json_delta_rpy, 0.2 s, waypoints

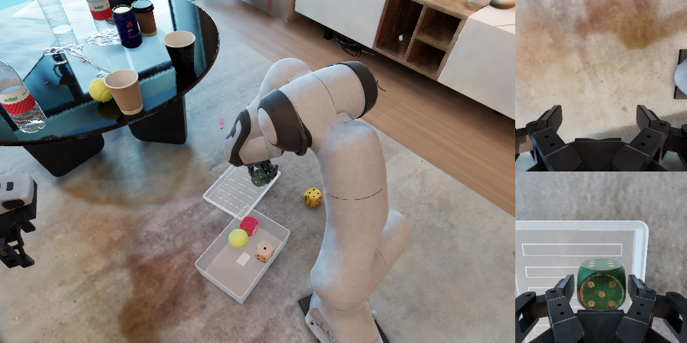R 509 -322 36, 0 -1 -100, -84 -54 1, 62. L 326 322 306, -1 0 -100, -100 2 1, 85. Camera -200 -7 973, 60 -26 -76, -40 -92 0

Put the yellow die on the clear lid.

{"right": {"position": {"x": -1.0, "y": 0.0, "z": 43.1}, "rotation": {"roll": 0.0, "pitch": 0.0, "yaw": 0.1}, "grip": 0.82}}
